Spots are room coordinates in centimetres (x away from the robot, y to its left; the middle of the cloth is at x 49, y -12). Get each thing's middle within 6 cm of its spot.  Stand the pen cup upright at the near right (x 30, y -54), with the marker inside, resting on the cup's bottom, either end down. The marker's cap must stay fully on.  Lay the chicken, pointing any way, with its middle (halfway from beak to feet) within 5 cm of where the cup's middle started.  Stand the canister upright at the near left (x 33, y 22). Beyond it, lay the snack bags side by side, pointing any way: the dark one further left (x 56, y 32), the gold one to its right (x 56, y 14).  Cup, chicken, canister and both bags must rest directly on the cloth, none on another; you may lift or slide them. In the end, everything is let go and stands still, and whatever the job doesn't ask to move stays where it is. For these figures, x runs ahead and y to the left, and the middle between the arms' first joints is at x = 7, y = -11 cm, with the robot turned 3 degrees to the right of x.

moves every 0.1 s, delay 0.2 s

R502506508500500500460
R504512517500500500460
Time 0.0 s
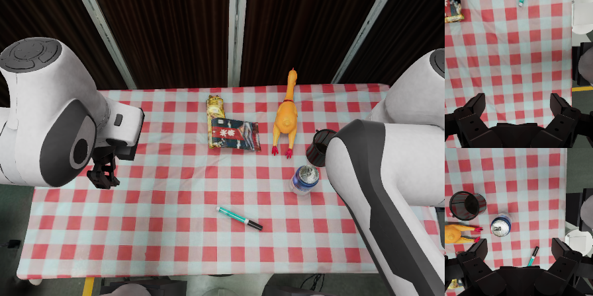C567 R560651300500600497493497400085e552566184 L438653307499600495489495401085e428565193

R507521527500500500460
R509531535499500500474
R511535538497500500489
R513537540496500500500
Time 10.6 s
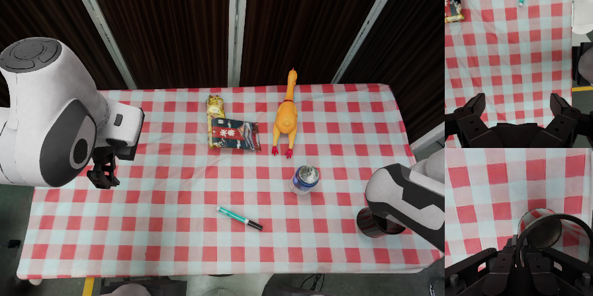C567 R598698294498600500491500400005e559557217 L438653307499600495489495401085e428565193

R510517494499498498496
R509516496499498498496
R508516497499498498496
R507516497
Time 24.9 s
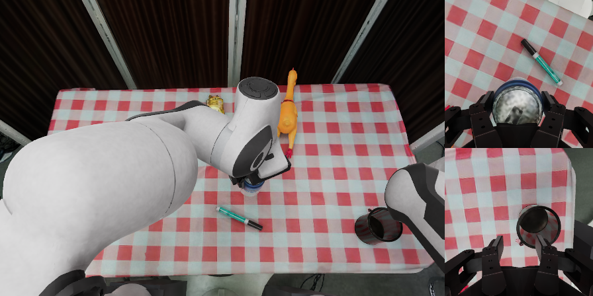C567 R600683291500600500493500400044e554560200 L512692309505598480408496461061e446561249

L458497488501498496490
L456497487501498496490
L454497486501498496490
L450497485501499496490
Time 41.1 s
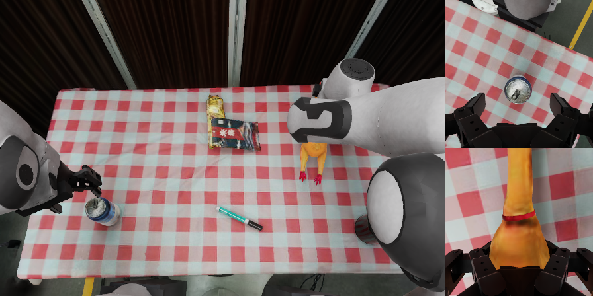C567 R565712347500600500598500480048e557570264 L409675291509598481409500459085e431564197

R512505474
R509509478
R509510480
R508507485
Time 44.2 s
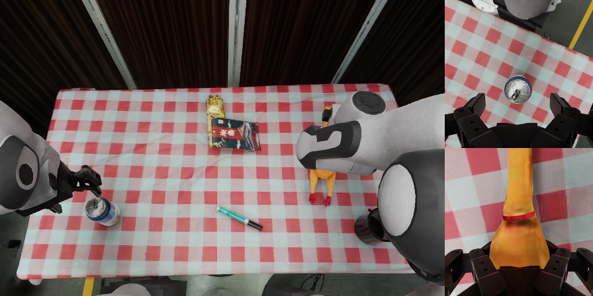C567 R572721335500600500598500481048e560570264 L409675291509598481409500459085e431564197

R500500500500500500531
R500500500500500500519
R500500500500500500506
hold
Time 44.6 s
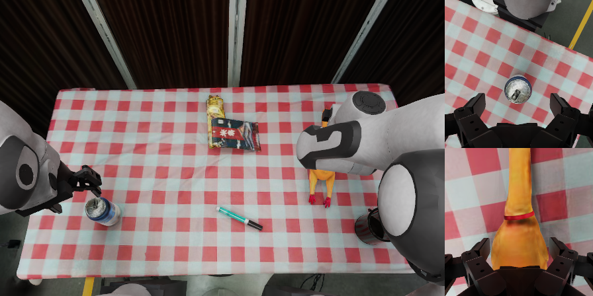C567 R572721335500600500598500481082e560570264 L409675291509598481409500459085e431564197

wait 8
R500488500
R500476500
R500458500500503499500
R500441499500506498500
R497433496502514496465
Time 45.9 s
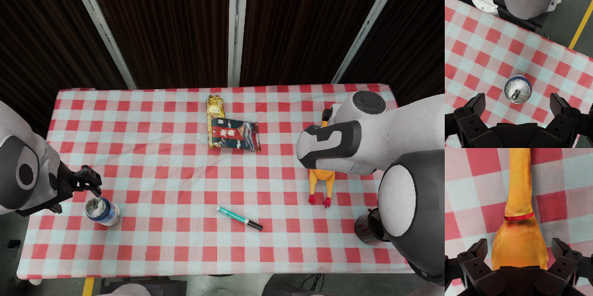C567 R572720335500600500598500481085e560569263 L409675291509598481409500459085e431564197

R495432493503520493465
R482448484503524491466
R469466475503526491480
R459482469503526491500
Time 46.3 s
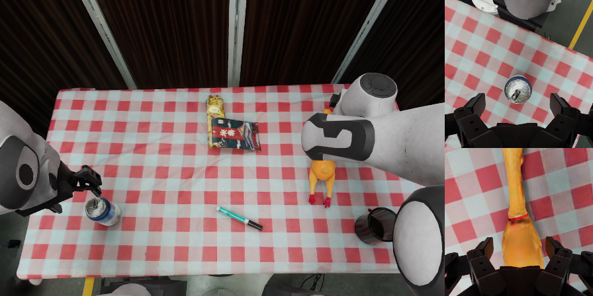C567 R571705338503600503595498468062e559564253 L409675291509598481409500459085e431564197

R455492466503525491500
R466494472502518493500
R468494474502519492500
R470492475503520491500
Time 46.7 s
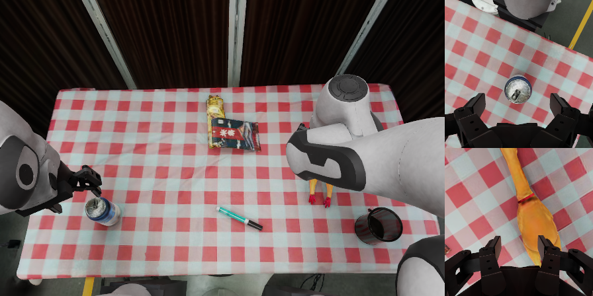C567 R559701333512599504583492445050e555561245 L409675291509598481409500459085e431564197

R477491478503517492500
R472492477504518492500
R470492476504520491500
R478492479503517491500
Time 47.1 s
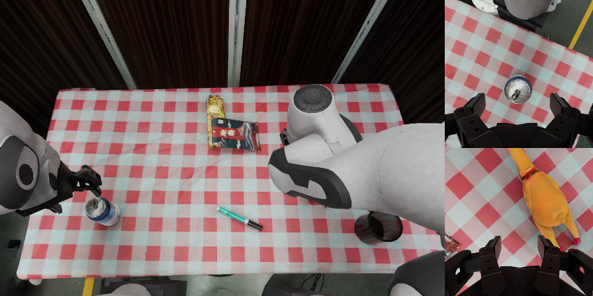C567 R549702328517598503572489431050e553561244 L409675291509598481409500459085e431564197

R474492478504518491500
R472492478504520490500
R480492483504517491500
R476492483505518490500
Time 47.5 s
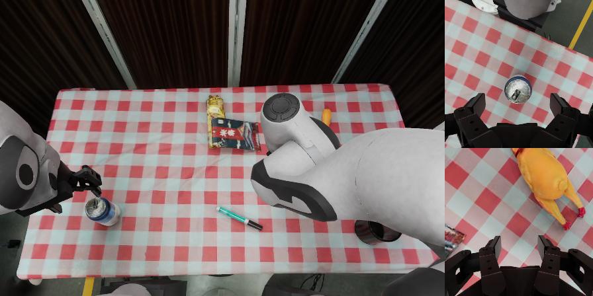C567 R538703323523597501558487419050e550561243 L409675291509598481409500459085e431564197

R473493485505520489500
R479493489505517490500
R474495489505517490500
R471498489505520489500
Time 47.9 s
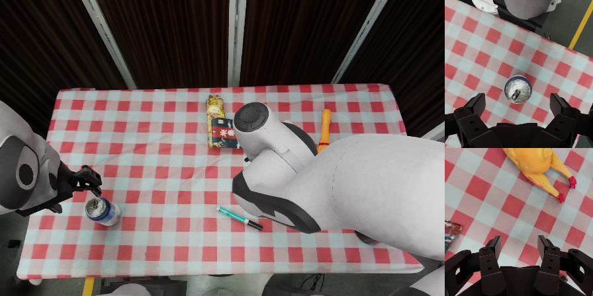C567 R529703317528596498541486410050e547561242 L409675291509598481409500459085e431564197

R477500492504517490500
R472503491504518490500
R468504490504520490500
R475504493503518491500
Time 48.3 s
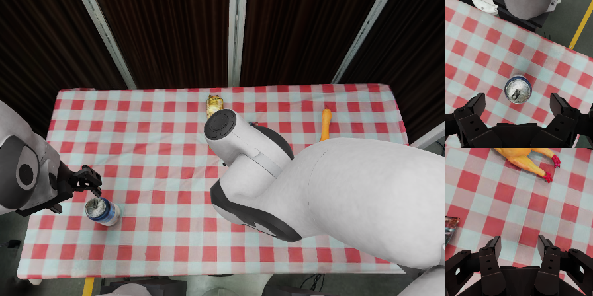C567 R520702312534594497524488404050e544561243 L409675291509598481409500459085e431564197

R469504491503519491500
R466504489503522491500
R472502491503519492500
R468503490503520491500
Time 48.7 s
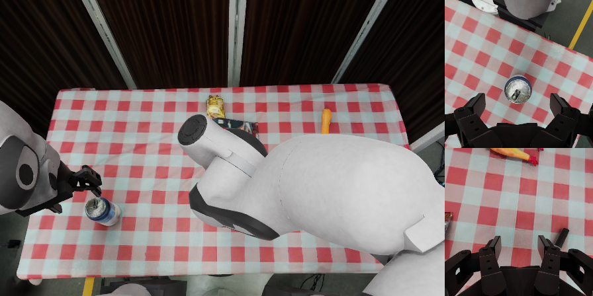C567 R511704309539592493507489401050e540563247 L409675291509598481409500459085e431564197

R466503488503521490500
R473502491503519491500
R472502491503518491500
R475502493503517492500
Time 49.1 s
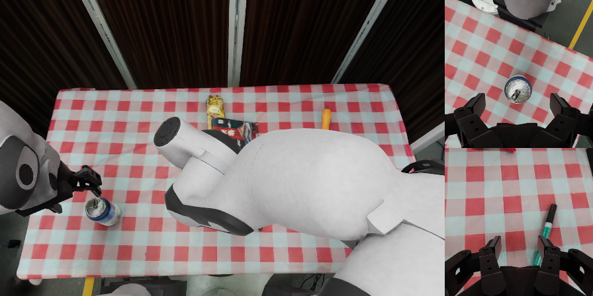C567 R501705304542590487488491401050e536566251 L409675291509598481409500459085e431564197

R477501493503516492500
R480500494503514492500
R487499497503510493500
R489498498503509494500
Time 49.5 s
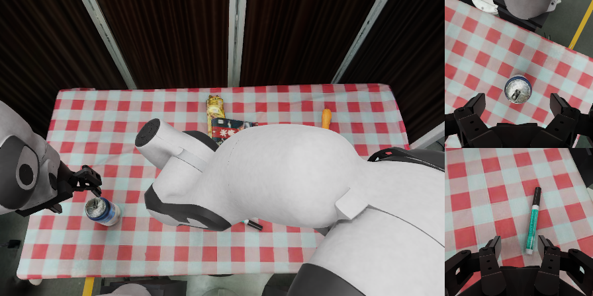C567 R493706301544588482474494404050e532569255 L409675291509598481409500459085e431564197

R491498498502509494500
R492497498502509494500
R492497498502508494500
R492497498503508494500
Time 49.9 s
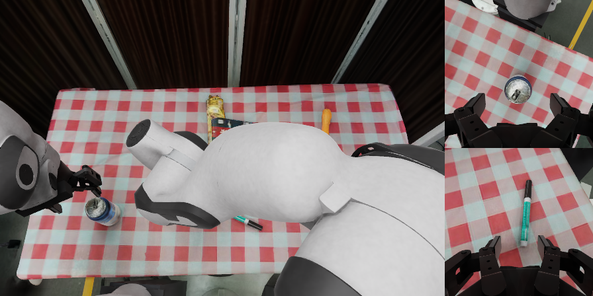C567 R489707300545587480467495406050e529570257 L409675291509598481409500459085e431564197

R492497498503507494500
R493497498503507494500
R495497499502505494500
R498497500502504495500
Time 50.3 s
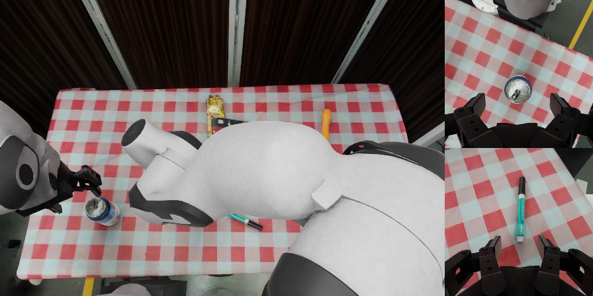C567 R486707299545587478462496408050e528572258 L409675291509598481409500459085e431564197

R500497501502504495500
R501496502502503495500
R501496502502503495500
R501495502502503495500
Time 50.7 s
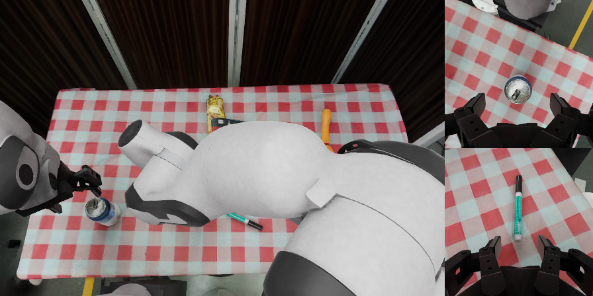C567 R485708298545586477460497408050e527572258 L409675291509598481409500459085e431564197

R501496502502503495500
R501496501502503496500
R501496501502503496500
R501496501502503496500
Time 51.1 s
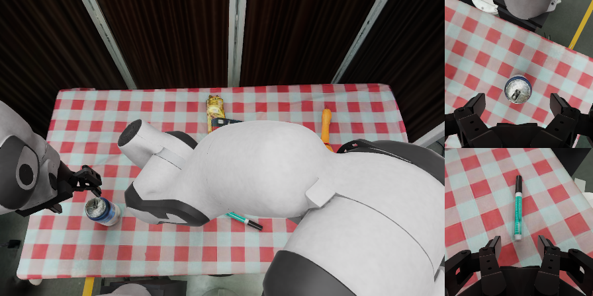C567 R485708298545586477460497409050e527572259 L409675291509598481409500459085e431564197

R501496502502502496500
R501496502502502496500
R502496502502502496500
R507504499502502496500
R512513496502502496500
R518521494502502496500
R522526493503502496500
R522524495503502496500
R521521497504502496500
R519516500505501496500
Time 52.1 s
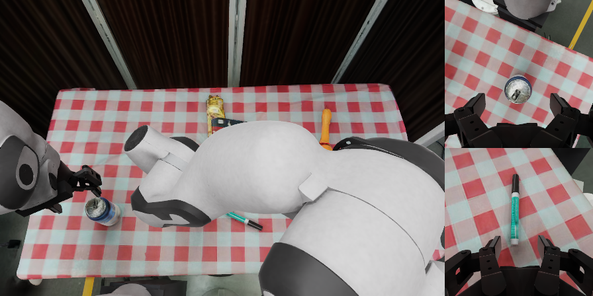C567 R488713295545586475459495409050e527574260 L409675291509598481409500459085e431564197

R517512503505501496500
R514508504505500496500
R513507505505500496500
R513507505505500496500
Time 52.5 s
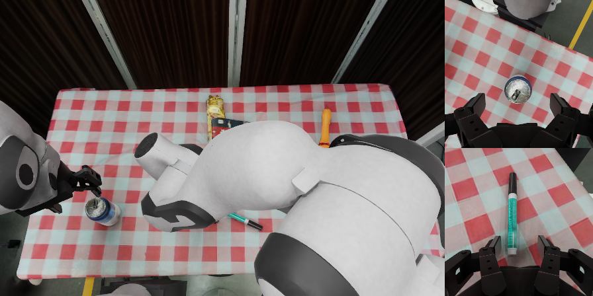C567 R491719293545585473458494410050e526575262 L409675291509598481409500459085e431564197

R514508504505500496500
R514508504505500496500
R514508504505500496500
R512506505505500496500
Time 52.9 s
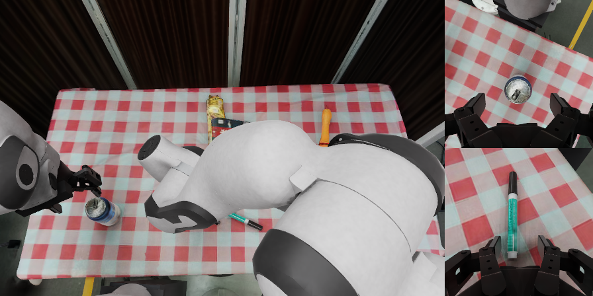C567 R492721293545585473458494410050e526575263 L409675291509598481409500459085e431564197

R511503506505500496500
R510501506505500496500
R509500507506500496500
R509500507506500496500
